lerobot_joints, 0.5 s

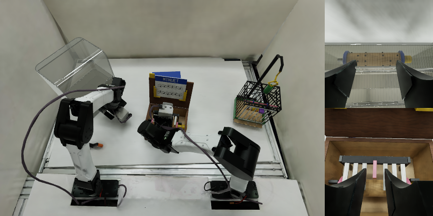R joints 63 106 63 -6 64 46, 310 -3 114, 93 -15 -33, -15 -99 0, 31. L joints -12 116 76 -42 -23 113, 418 322 51, 21 37 -91, -84 54 2, 69. Camera -80 2 882, 50 1 -87, 1 -100 -1
{"right_j1.pos": 62.8, "right_j2.pos": 106.5, "right_j3.pos": 63.3, "right_j4.pos": -6.1, "right_j5.pos": 63.6, "right_j6.pos": 46.2, "right_grip.pos": 35, "left_j1.pos": -11.6, "left_j2.pos": 115.9, "left_j3.pos": 76.0, "left_j4.pos": -42.1, "left_j5.pos": -23.5, "left_j6.pos": 113.5, "left_grip.pos": 78}

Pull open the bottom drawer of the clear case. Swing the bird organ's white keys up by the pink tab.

{"right_j1.pos": 62.8, "right_j2.pos": 106.5, "right_j3.pos": 63.3, "right_j4.pos": -6.1, "right_j5.pos": 63.6, "right_j6.pos": 46.2, "right_grip.pos": 35, "left_j1.pos": -15.1, "left_j2.pos": 112.3, "left_j3.pos": 73.1, "left_j4.pos": -46.6, "left_j5.pos": -19.0, "left_j6.pos": 107.2, "left_grip.pos": 32}
